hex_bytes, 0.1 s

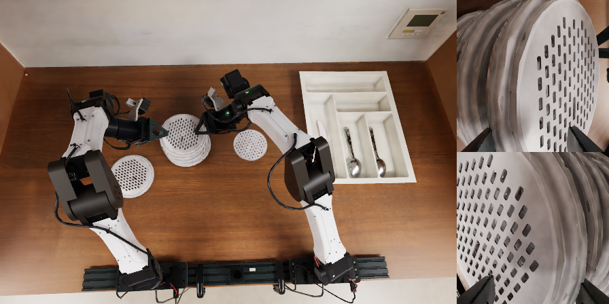R -64 817 383, -72 67 -15, 60 72 35, 47. L -194 807 366, 75 65 15, 67 -73 -13, 42. Camera 931, 2 93 36, 100 -2 0

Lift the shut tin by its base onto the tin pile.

82187F7B77A182C8168157F078F7CC8717FE7F88CA
